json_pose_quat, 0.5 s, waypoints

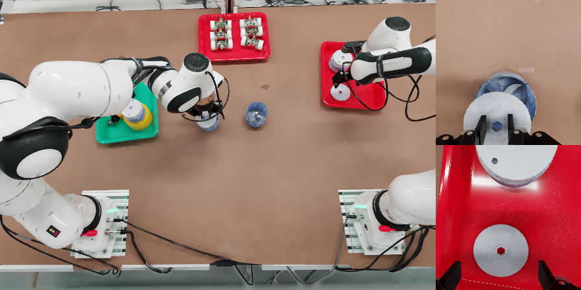R 508 -487 61, 0 0 -100, 6 -100 0, 89. L 371 104 103, 1 1 -100, 14 -99 -1, 29. Camera -62 34 1051, 31 2 -95, -2 -100 -3
{"right": {"position": [0.508, -0.487, 0.061], "rotation": [0.002, -1.000, -0.030, 0.000], "gripper": 0.089}, "left": {"position": [0.371, 0.104, 0.103], "rotation": [0.003, -0.998, -0.068, -0.007], "gripper": 0.029}}

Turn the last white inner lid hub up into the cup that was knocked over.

{"right": {"position": [0.508, -0.486, 0.016], "rotation": [0.002, -1.000, -0.029, 0.001]}, "left": {"position": [0.388, 0.096, 0.090], "rotation": [-0.001, -0.998, -0.056, -0.003], "gripper": 0.018}}
